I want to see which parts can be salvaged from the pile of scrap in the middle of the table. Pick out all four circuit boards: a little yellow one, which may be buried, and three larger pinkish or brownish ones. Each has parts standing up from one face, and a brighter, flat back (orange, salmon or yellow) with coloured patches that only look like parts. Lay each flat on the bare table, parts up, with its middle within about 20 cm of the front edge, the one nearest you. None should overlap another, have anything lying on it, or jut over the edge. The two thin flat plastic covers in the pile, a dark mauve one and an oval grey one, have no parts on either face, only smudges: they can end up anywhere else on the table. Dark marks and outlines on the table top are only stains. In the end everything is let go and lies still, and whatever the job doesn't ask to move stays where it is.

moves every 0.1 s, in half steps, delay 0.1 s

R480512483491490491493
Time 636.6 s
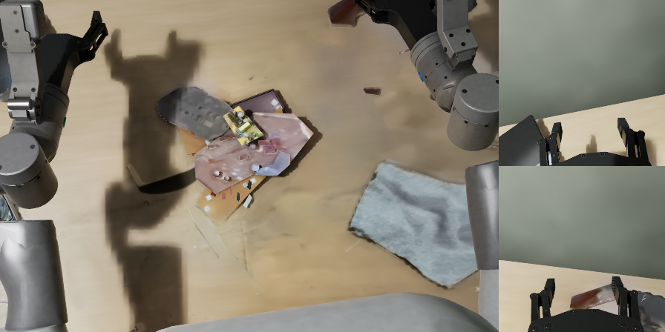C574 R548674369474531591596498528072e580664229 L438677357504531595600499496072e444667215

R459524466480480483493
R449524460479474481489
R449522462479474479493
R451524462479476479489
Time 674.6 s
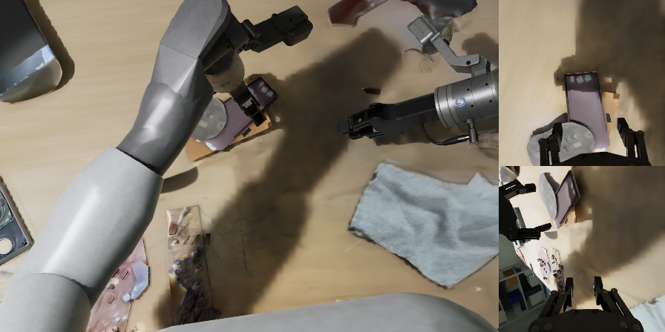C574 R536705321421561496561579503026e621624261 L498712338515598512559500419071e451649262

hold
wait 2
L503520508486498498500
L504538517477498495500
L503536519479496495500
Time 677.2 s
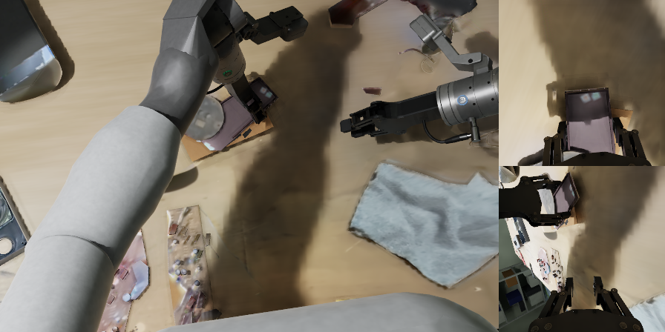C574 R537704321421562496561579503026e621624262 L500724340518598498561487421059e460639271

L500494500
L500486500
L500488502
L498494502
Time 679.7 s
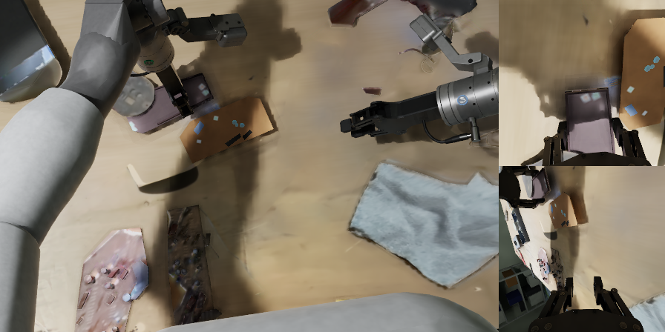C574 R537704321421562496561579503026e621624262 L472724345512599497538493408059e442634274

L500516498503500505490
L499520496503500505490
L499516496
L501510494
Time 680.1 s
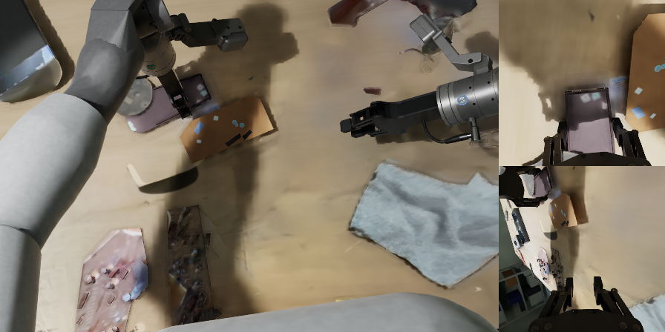C574 R537704321421562496561579503026e621624262 L471726345509600500538497408059e442634274

L501504496e499494504
L500504498e499492504
L494500501
hold
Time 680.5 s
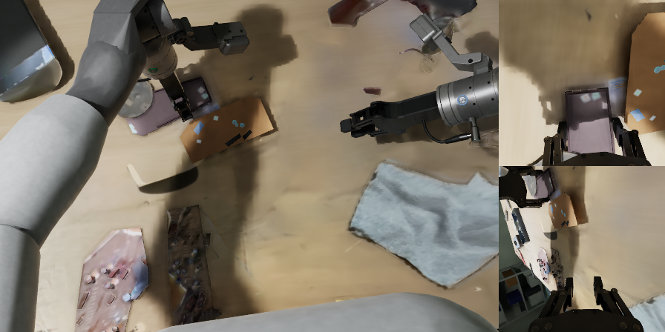C574 R537704321421562496561579503026e621624262 L471727345509600500538497408059e442634274

hold
hold
hold
hold
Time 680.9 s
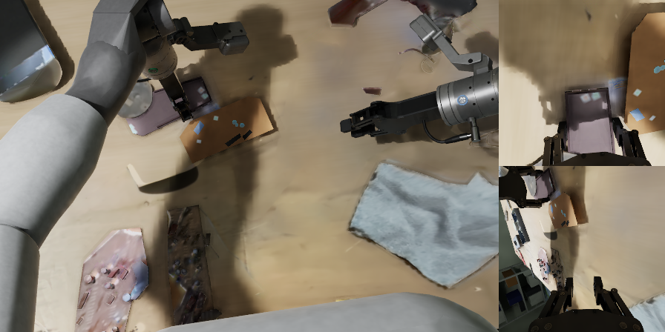C574 R537704321421562496561579503026e621624262 L472727344509600500538496408059e442634274

hold
hold
R476510515503504507500 L500498502500500502514
R451520529506510511500 L500498502500500502508
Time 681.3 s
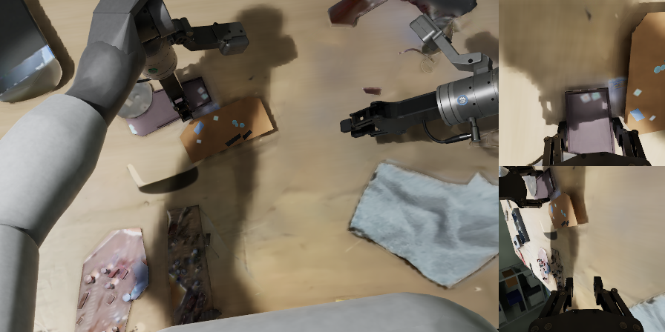C574 R536704322421561497561579503026e620625262 L471727344509600500538496408059e442634274

R446524526506510513500 L502500500500500502507
R446524526506510513500 L500496498
R443526532506512513500 L500492500
R445524528506510511500 L500490502
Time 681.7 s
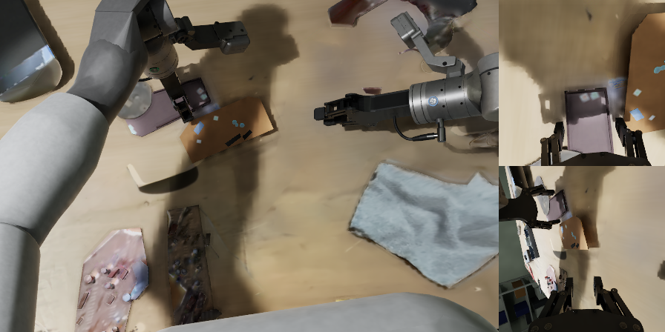C574 R525708328416554506554584503026e615631264 L472727344508600500538497408067e441634274

R447526529506510511500 L488466498502498498500
R443526532508512513500 L481440495505498495500
R446524526506510513500 L478438497505498493500e425474491
R472514512503506507500 L467452491508494487500e417480476
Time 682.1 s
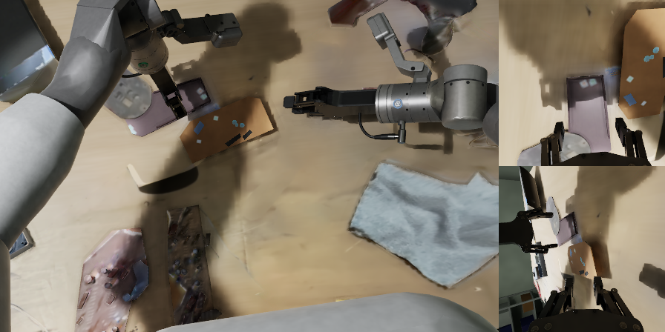C574 R514713335412546516547588504026e607638266 L470719344511599501540497408067e432633272

R493506503 L439462489512492488500
L430470480513488484500
L441470477511490481500
L441470477511490481500
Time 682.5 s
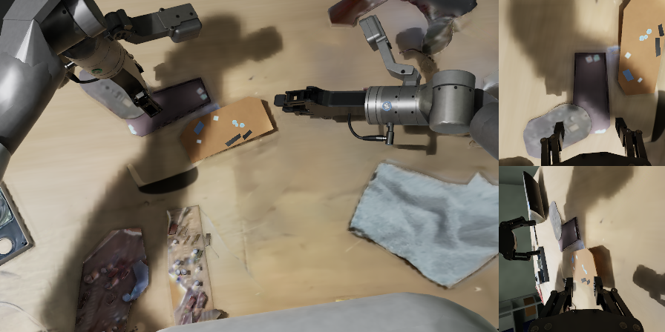C574 R512714336412544518545589504026e604640267 L459711341522597510545499411067e415631263

L440470481513490482500
L438470479511490481500
L436470479511488481500
L440474481511488483500
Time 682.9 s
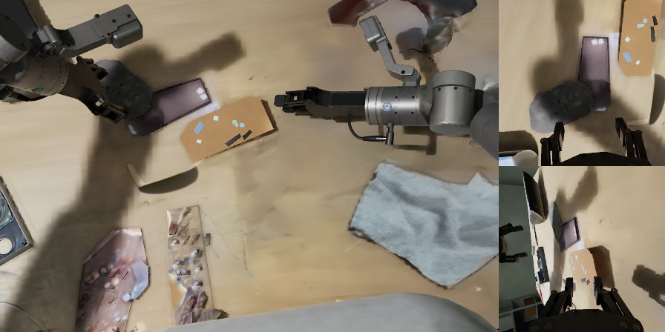C574 R512714336412544518545589504026e604640266 L447704338534592521551500414067e402631250

L462486484506494489500
L470488487505496491500
L473486490505494491500
L467490489505494493500
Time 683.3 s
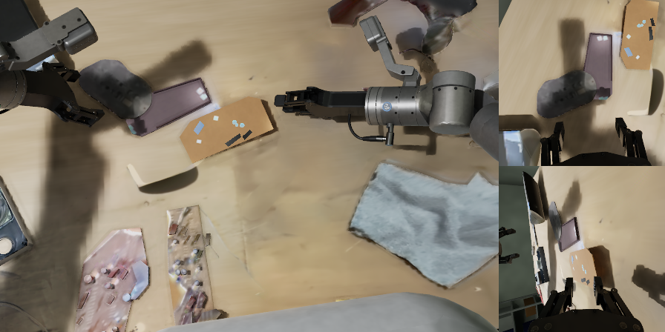C574 R512714336412544518545589504026e604640266 L439699335541587527555500417067e396630240

L477492491505496495500
L479494491503496496500
L485494494503498494500
L486496496
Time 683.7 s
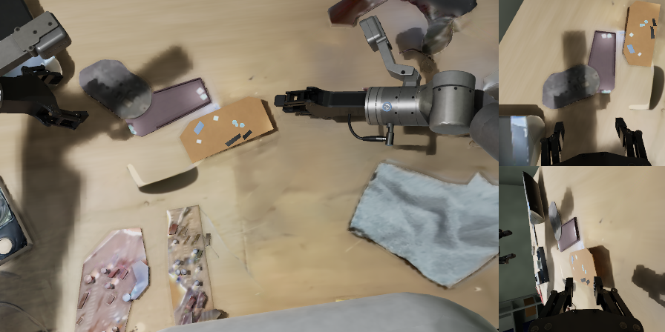C574 R512714336412544518545589504026e604640266 L435697334544584532558501418067e393629235

L485498494501496496500
L487496494501496496500
L487496494503498496500
L494498497
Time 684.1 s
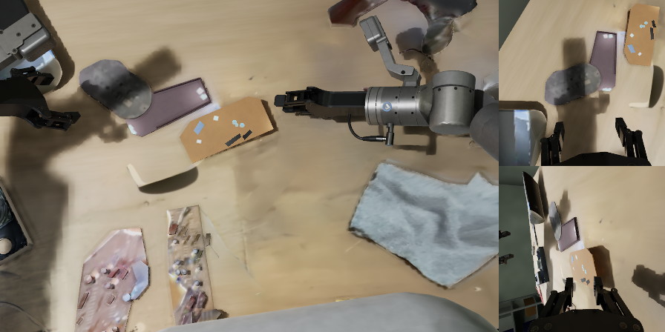C574 R512714336412544518545589504026e604640266 L432696333546582534559500419067e392628233

L496504497
hold
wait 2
R484526502
R469550502
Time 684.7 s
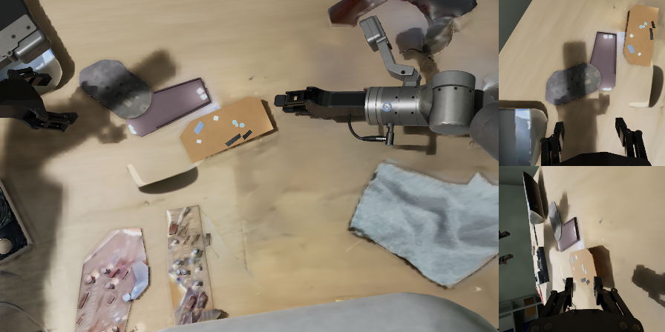C574 R512715336412544518545589504026e603640267 L432696333546582534559500419067e392628232

R454544499
R451524505
R460506508
R475502504
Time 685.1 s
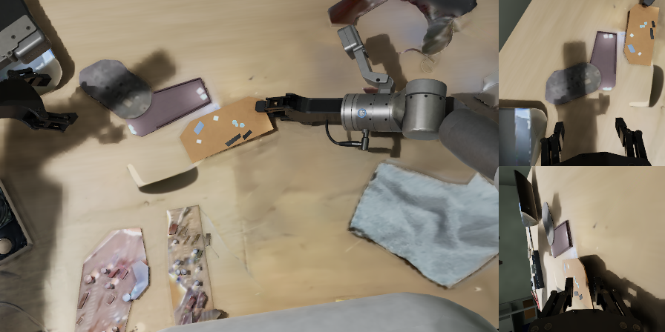C574 R504722337412544518545589504026e594644269 L432696333546582534559500419067e392628232

R487502504500498498494
R490500502500498500494
R494498501500500500475
R496500497500500500478
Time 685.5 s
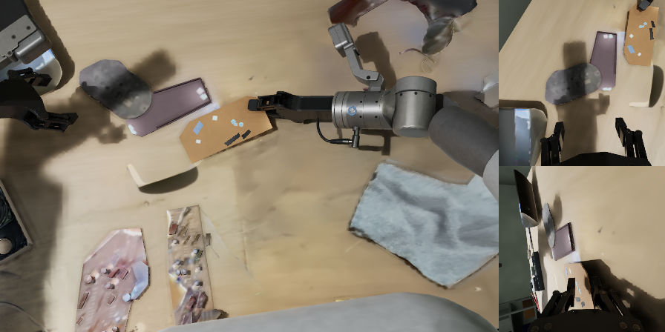C574 R501722338412544518545589504016e592644270 L432696333546582534559500419067e392628232

R498500498500500500489
R502504498500498498493
R502506498500498498493
R502506498500500498493
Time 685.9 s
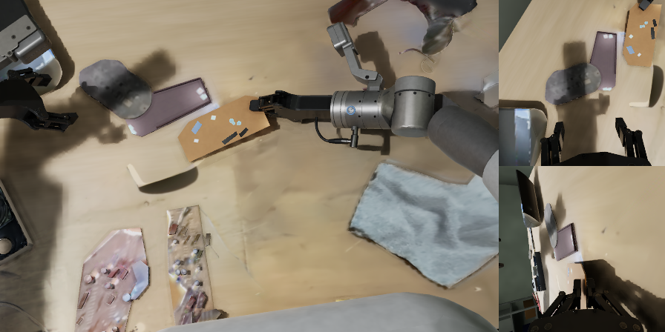C574 R501721338412543518545589504007e592644270 L432696333546582534559500419067e392628232

R500494498
R500482498
R498466500
R492452501
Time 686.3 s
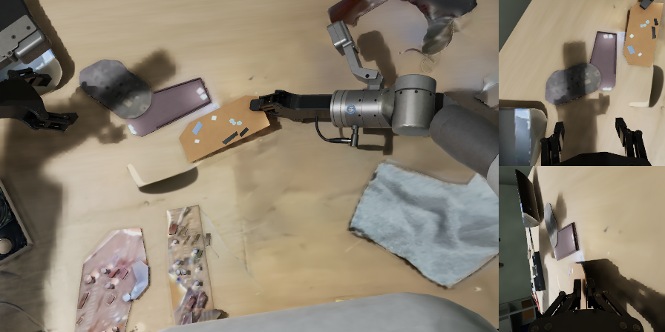C574 R501719337412545518546589504007e594644269 L432696333546582534559500419067e392628232

R488438502
R488430502500498502495
R492452503e514498490
R493472507e501506492
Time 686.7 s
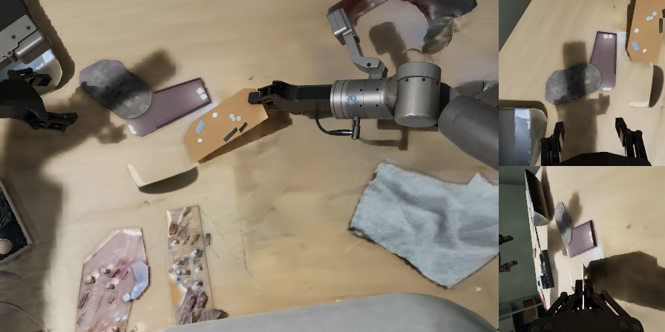C574 R499710337413546517547588504003e599641268 L432696333546582534559500419067e392628232

R494490501
R494492501
R494490501
R493490503
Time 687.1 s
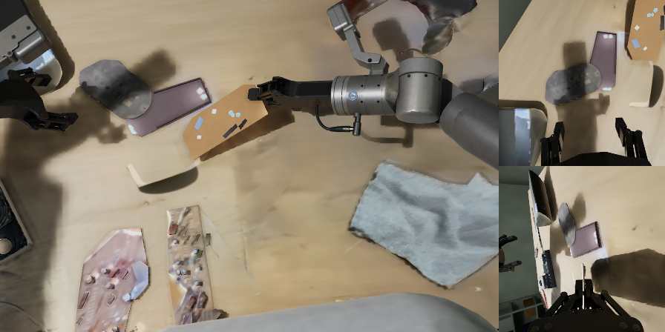C574 R499709337413545517547588504003e599642267 L432696333546582534559500419067e392628232

R496492501
R498494502
hold
hold
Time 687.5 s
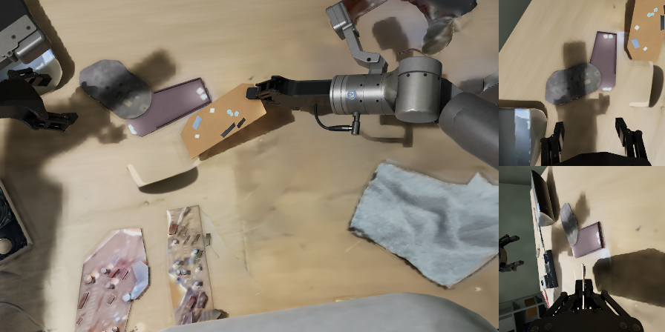C574 R499708338412545517546589504003e600642267 L432696333546582534559500419067e392628232

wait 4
R504490488514492500497
R510480475528484500497
R513480468533480499497
R513482466531480496497
R513480468531480496497
